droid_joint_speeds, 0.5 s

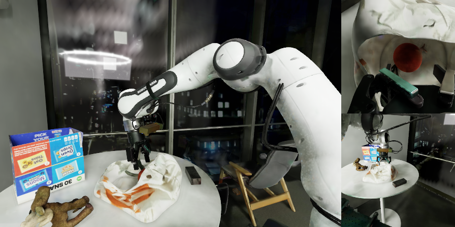R joints -11 36 25 -87 -17 105 -7, 626 88 91, -24 -9 -97, -42 91 2, 86. Camera 7 468 429, 75 -65 -13, -66 -75 2

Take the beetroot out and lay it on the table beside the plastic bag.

[0.01, 0.05, -0.05, -0.11, -0.02, 0.16, 0.02, 0.06]
